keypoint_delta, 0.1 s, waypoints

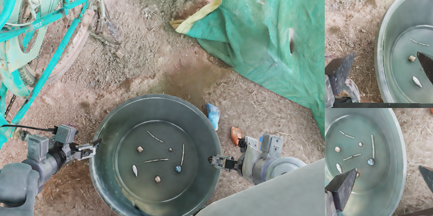R 176 1007 128, -33 91 24, 92 37 -13, 83. L -224 1005 206, 37 76 53, 92 -22 -33, 83. Camera 1195, 0 96 28, 100 0 0

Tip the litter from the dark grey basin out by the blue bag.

R494506497511513479500502461 L503510520501509478518505490
